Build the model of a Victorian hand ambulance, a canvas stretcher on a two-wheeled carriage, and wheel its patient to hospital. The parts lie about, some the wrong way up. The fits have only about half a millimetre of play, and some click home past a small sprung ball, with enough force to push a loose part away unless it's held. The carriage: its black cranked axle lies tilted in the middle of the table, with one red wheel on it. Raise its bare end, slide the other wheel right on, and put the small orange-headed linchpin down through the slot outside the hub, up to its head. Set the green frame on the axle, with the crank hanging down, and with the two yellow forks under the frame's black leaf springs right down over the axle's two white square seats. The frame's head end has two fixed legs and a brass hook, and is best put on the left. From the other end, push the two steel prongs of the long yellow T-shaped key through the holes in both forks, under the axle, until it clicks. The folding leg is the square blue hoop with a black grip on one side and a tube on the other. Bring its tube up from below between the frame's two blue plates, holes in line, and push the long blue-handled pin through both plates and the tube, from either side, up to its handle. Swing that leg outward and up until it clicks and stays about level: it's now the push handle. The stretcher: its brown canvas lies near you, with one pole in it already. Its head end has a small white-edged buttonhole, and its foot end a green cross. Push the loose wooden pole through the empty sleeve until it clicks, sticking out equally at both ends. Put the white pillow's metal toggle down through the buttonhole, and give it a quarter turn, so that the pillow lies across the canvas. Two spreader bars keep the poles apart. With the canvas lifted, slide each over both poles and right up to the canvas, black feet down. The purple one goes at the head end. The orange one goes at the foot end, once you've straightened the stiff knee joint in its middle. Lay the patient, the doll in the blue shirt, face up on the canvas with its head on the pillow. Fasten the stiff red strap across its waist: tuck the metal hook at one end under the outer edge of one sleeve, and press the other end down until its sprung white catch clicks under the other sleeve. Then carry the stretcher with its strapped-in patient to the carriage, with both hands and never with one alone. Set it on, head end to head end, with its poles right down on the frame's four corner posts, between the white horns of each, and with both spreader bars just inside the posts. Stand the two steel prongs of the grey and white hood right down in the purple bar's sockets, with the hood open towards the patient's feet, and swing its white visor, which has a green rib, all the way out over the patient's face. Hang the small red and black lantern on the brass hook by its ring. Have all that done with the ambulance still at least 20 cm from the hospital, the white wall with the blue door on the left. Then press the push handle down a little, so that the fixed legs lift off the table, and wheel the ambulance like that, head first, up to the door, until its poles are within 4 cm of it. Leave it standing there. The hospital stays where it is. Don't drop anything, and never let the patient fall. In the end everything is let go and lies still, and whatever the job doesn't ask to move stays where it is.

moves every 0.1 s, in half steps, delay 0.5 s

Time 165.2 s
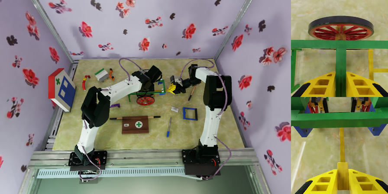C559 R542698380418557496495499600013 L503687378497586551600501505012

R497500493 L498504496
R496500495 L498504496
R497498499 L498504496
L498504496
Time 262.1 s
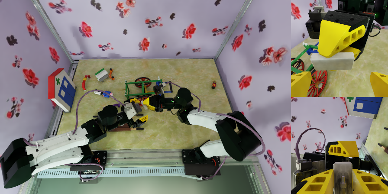C559 R500653331400498497498599516023 L502657327582524552549517415077

hold
hold
hold
L499500498500500500460
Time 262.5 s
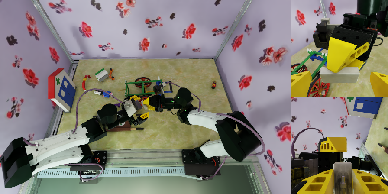C559 R500653331400498497498599516023 L503654329582520554552517416077

L499500498500500500460
L499500498500500500460
L499500498500500500460
L501500497500500500460
L499500498500500500460
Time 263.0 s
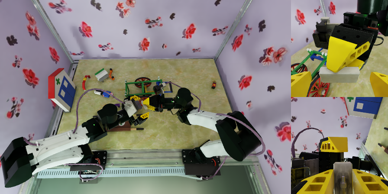C559 R500653331400498497498599516023 L503654329582520554552517416060

hold
hold
hold
hold
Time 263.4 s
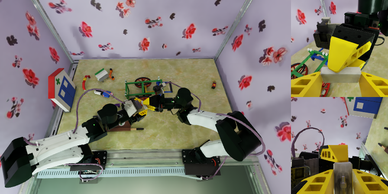C559 R500653331400498497497599516023 L502654329581520555552517416047

R501500502500502500514
R501500502501502502512
R500500500500502500511
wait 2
R501502502
R501504502
R501504502
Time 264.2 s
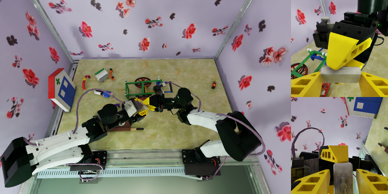C559 R500653331400498497497599516034 L503654329581520554552517416047

R500504500
R500504500
R500504500
R500504500
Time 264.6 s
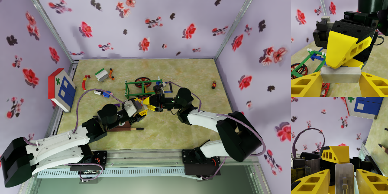C559 R500652332400498498497599517034 L503654329581520555552517416047

R526506499 L483516501485492507490
R553506500 L465532501471484513490
R551526496515494495500 L442550503453474522490
R534542487532486492500 L427562505440466528490
R494572477556478483500 L414580504427458534490
R471598476569476477500 L402598503419454540490
R455618479578474473500 L395608498414452542490
R446616483586474471500 L392612490410452544490
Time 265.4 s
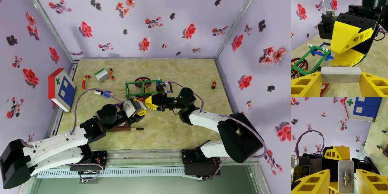C559 R506652334400498502498598518034 L499656328578528556556511418047

R446608492594476474500 L394614485408454545490
R447608496597478475500 L394612476407456543490
R448612497596480473500 L397606468406458539490
R449614499596480473500 L399598463406460535490
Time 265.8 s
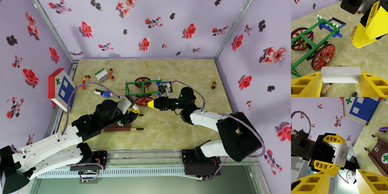C559 R504663332400507495503588547034 L487663330561555557571494430047

R450608501594480474500 L402592459405460533490
R452604505592480475500 L405586456407460532490
R461586507577484480500 L410580453409460531490
R468568508563488484500 L413574450410460528490
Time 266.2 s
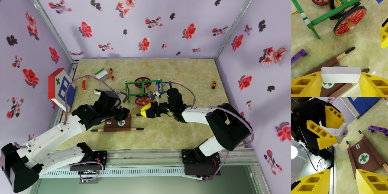C559 R494679329404524490505553585034 L469678333529587539591487460047

R481540511541492490500 L430564449422468523490
R485518511525494497500 L445556448433476518490
R489506509513496500500 L469550448451486509490
R491506504507496501500 L484548455465492505490
